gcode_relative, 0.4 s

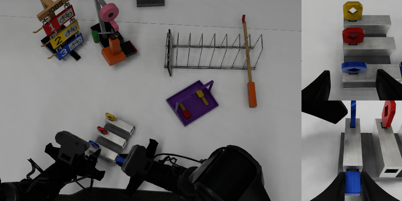R 211 41 40, 32 77 -55, 92 -38 1, 17. L 226 131 86, 65 -27 -70, -39 -92 0, 51. Camera 4 -54 954, 40 3 -92, 7 -100 0

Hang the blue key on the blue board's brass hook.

T1 G91 G1 X-0.3 Y-0.5 Z-0.1 A0.0 B0.0 C0.0 S0.0
T2 G91 G1 X18.8 Y-8.1 Z-18.2 A-0.5 B0.1 C-0.5 S44.0
